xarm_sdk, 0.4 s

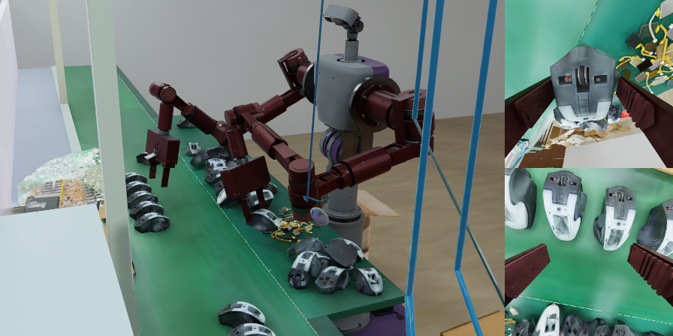R 603 -212 105, 17 4 -98, 23 -97 0, 87. L 383 160 100, -17 28 -95, -85 -53 0, 66. Camera 947 1676 836, -32 -88 -34, -94 34 0
right.set_servo_cartesian([603.1, -212.1, 104.9, 179.8, -10.3, 13.6])
right.set_gripper_position(803)
left.set_servo_cartesian([382.8, 160.4, 99.5, 180.0, 19.1, -58.2])
left.set_gripper_position(614)

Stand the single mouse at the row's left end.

right.set_servo_cartesian([568.9, -123.6, 120.6, 180.0, -14.0, 25.1])
right.set_gripper_position(809)
left.set_servo_cartesian([430.4, 157.7, 102.8, 179.9, 19.1, -22.5])
left.set_gripper_position(574)
